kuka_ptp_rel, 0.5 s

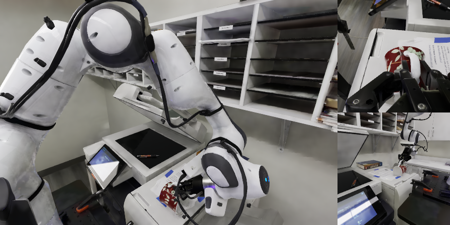R joints -21 35 -18 -117 50 101 15, 422 -137 112, 0 81 -58, 100 1 0, 24. Camera 11 -460 616, 70 63 -34, 67 -74 -1

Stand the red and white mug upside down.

PTP_REL {A1 -0.02, A2 0.04, A3 0.04, A4 -0.02, A5 0.02, A6 0.05, A7 -0.01}
GRIP(23.9)
